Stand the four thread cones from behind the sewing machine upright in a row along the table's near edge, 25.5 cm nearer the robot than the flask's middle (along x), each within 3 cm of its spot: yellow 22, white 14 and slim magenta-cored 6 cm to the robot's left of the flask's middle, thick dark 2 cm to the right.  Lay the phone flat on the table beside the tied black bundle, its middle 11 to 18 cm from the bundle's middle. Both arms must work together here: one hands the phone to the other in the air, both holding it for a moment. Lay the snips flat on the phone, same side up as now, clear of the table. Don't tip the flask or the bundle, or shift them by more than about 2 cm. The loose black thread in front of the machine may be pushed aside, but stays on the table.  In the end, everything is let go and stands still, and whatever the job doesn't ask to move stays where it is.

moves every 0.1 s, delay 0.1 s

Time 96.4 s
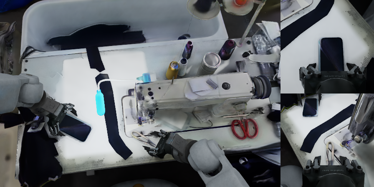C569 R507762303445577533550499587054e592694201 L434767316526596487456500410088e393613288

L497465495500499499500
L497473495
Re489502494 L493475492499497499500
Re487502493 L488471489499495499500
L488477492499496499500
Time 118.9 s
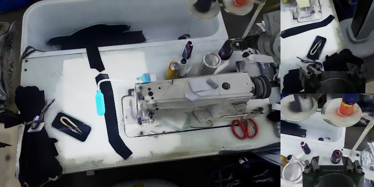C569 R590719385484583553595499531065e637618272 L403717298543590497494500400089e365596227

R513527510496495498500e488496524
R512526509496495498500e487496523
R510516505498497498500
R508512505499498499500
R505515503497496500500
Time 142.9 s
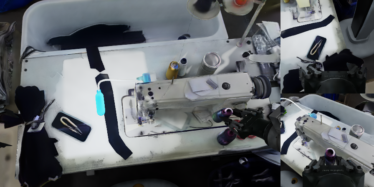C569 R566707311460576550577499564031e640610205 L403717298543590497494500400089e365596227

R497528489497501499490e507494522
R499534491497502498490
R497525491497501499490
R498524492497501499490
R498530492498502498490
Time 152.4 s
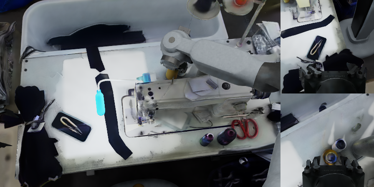C569 R535752372511597522591499459053e598647308 L403717298543590497494500400089e365596227

R500500501500499500472e501505498
R500501499499500500480
R501501500500500500480
R501501500500500500480
R498490498
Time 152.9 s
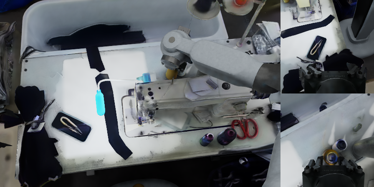C569 R535752373511597522591499459041e598648307 L403717298543590497494500400089e365596227

R495480497
R491472498
R491471500
R495483500
R498493502
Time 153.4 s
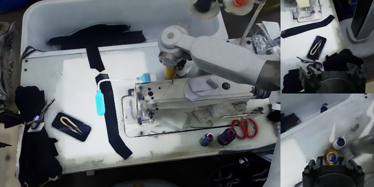C569 R533744371511597522592499460041e599645308 L403717298543590497494500400089e365596227

R500498501
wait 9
R502492497501498500490
R504483495502495500490
R506474493504493499490
R506469491505492499490
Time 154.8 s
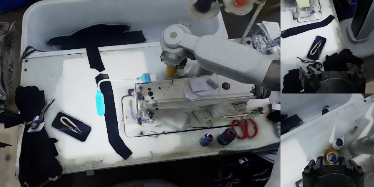C569 R534738370510597524593500463041e602643307 L403717298543590497494500400089e365596227

R505467489505491500490
R507467489505490500490
R507466489505490499490
R507464489505490499490e521475487
R506461488506489500490e522473485
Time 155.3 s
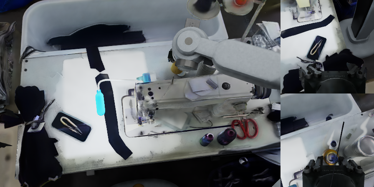C569 R538722365506594534597501478041e614635300 L403717298543590497494500400089e365596227

R508460488506489499490
R508460486506488499490
R507458485506488499490
R506458482505487500490
R504458479505485499490
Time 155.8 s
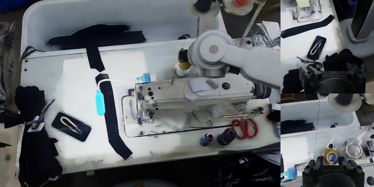C569 R542702358500590543600501498041e625624290 L403717298543590497494500400089e365596227

R501463474504485499490e520480471
R497468470503485499490e517481473
R495478467500485498490
R493485466498485498490
R493490475499489499490
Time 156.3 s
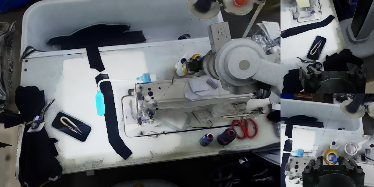C569 R542686344491589545597498524041e634617278 L403717298543590497494500400089e365596227

R491496475498490499490
R487503469496489498490e500488498
R485504465495488498490e499485501
R486509466495488497490
R485513468495489497490
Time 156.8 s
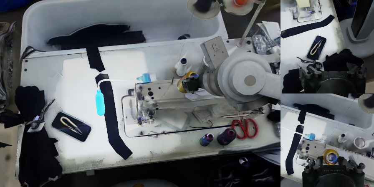C569 R538686330486592537591497542041e635613276 L403717298543590497494500400089e365596227

R484516466494490497490
R488512475495493498490e493488509
R491515478496493498490e493487509
R490519477496493498490
R488524470495492498490
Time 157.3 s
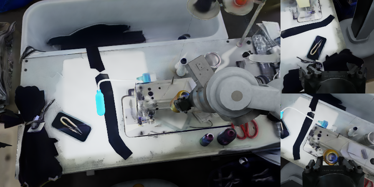C569 R532692317485595528584498554041e632609280 L403717298543590497494500400089e365596227

R492517478496495499490
R493520480497496499490e491495512
R492526480497496499490e488496516
R493528477496495498490
R495530480497497499490
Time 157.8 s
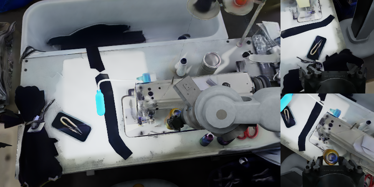C569 R528703307485596522579499561041e627609287 L403717298543590497494500400089e365596227

R495534481498498499490
R497526484497498499490e489503514
R498526486e489503514
R499531491
R500525489
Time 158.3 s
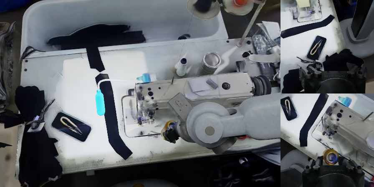C569 R526718301485597521578499563041e622613294 L403717298543590497494500400089e365596227

R499525489498501499490
R497531491
R500527489
R501528489
R499532492
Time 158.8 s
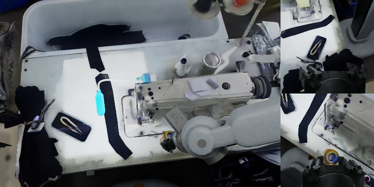C569 R525729297486597520578499562041e618621298 L403717298543590497494500400089e365596227

R500532489
R500529492
R499527495
R500525495
R500520495
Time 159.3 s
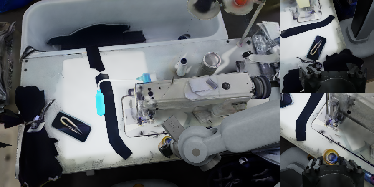C569 R525742295486597520578499562041e614629301 L403717298543590497494500400089e365596227

R500516496
R500513497
R500511498
R500510498
R500509498
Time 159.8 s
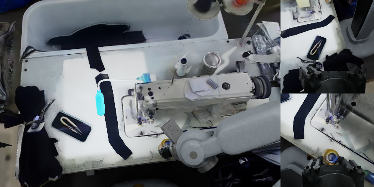C569 R525749294486597520578499562041e612632302 L403717298543590497494500400089e365596227

R500508498
R499508498
R499508498
R499505498499500500520
R500503498500500500520
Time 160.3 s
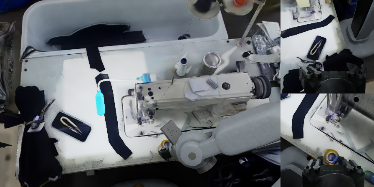C569 R525752294486597520579499562042e612634303 L403717298543590497494500400089e365596227

R499502499500500501517
R500502498499500500505
R501501498
hold
hold
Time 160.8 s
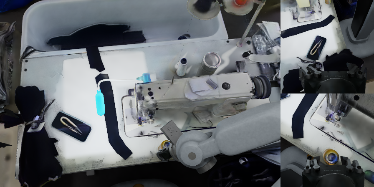C569 R525752294486597519579499562059e612634302 L403717298543590497494500400089e365596227

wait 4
R500487499
R500474499
R500460505501499501500
R501454509502497502500
R502455514503496502500
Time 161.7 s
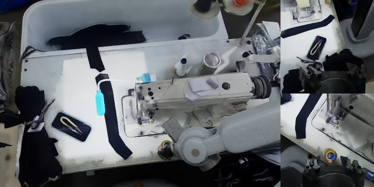C569 R526739295485597519577499563059e616627300 L403717298543590497494500400089e365596227

R502459515502496502500
R503463517502496502500
R503465518502496502500
R504468518502497502500
R504469519502497502500
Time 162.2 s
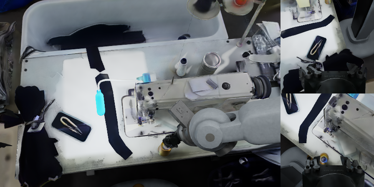C569 R527723302482596520572500569059e624615292 L403717298543590497494500400089e365596227

R505473521502497501495e508473484
R506475524502498501495e506471486
R510481526502498501495
R510484527
R510488525501500501500e503482490
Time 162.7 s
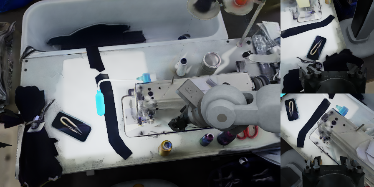C569 R531711313478596520568500573054e629604284 L403717298543590497494500400089e365596227

R508489525e498476494
R511492525
R510494525502500500500
R511496525
R511497525e494481499
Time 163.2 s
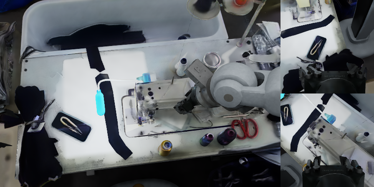C569 R534707323477595522568500574054e628597281 L403717298543590497494500400089e365596227

R512497528501500500500e493481501
R513497530
R514500531
R513501531501501501500e491487505
R514502532e487483507
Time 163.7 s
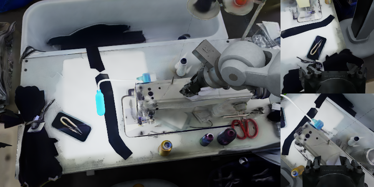C569 R539706337476594522567500574054e626591282 L403717298543590497494500400089e365596227

R516502533
R515504535
R513506535e482489515
R512508534500500499500e476485519
R514509534
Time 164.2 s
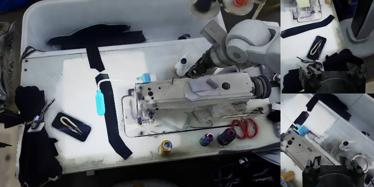C569 R545708354475594523567500574054e617586288 L403717298543590497494500400089e365596227

R512512531499499498500
R510515528498498498500e471494523
R507517527499497497500e464492526
R508519525499496496500
R504525519497495495500
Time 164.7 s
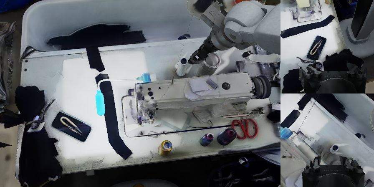C569 R548715368478596519563499578054e603583299 L403717298543590497494500400089e365596227

R502527518496495495500e462508528
R497529514496494494500e457509529
R499528512497494493500
R499520506497496496500
R500517505498497497500
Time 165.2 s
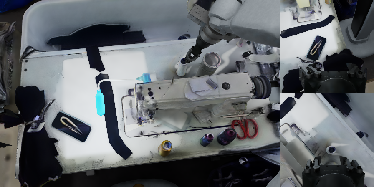C569 R547727374485598512556499583054e588588310 L403717298543590497494500400089e365596227

R500516505498496497500e474507512
R498517503497496497500e472507512
R500513504498497497500
R501508503
R500507502499499499500
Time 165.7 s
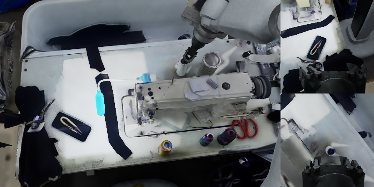C569 R546734376488599508551499586054e578592315 L403717298543590497494500400089e365596227

R500507502499499499500
R499507501499498498500
R500507500e489503504
R499507501499499499500
R501507501499498499500
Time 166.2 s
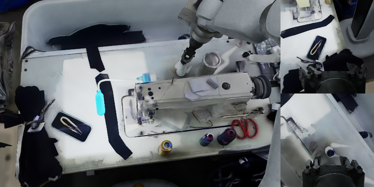C569 R546736377490599506549499587054e575595316 L403717298543590497494500400089e365596227

R501505501
R500503500
hold
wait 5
R500509500
R500517500
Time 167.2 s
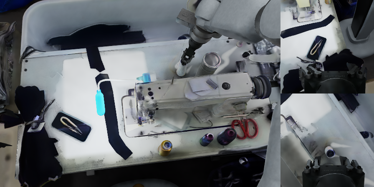C569 R546738377491599506548499588054e573597317 L403717298543590497494500400089e365596227

R500523500
R499523501
R498519502
R498515502
R498507502500501500460
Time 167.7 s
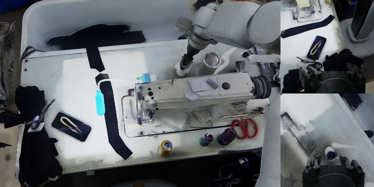C569 R546749377491599505548500588054e572604319 L403717298543590497494500400089e365596227

R498502501500501500460
R499499502501500500467
R500499501501500500481
R499499500500500500481
R499499500500500500481
